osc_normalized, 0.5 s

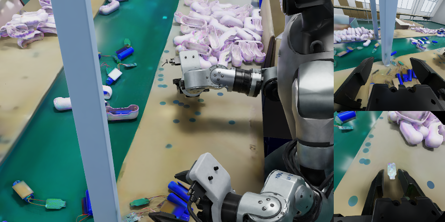R 265 -251 10, 22 -74 -64, -96 -29 0, 31. L 218 289 168, 90 -33 -27, -32 -94 9, 82. Camera 127 783 721, 15 -78 -60, -98 -19 0

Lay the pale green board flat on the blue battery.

[-0.004, -0.006, 0.005, -0.006, -0.001, -0.002, 0.83, 0.000, 0.000, 0.000, 0.000, 0.000, 0.000, -1.00]
